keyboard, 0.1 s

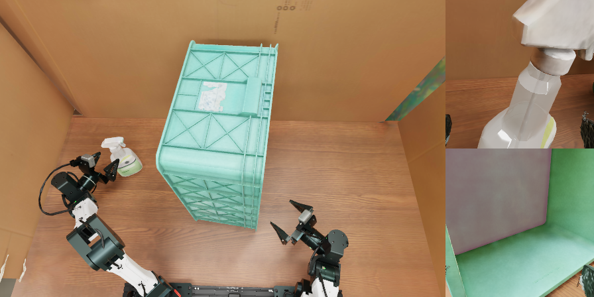R 183 951 225, -72 9 69, 69 0 72, 95. L -471 996 456, 42 14 90, 90 -19 -39, 95. Camera 1178, -2 90 44, 100 2 0

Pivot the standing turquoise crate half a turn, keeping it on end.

L> a2 f2 s4
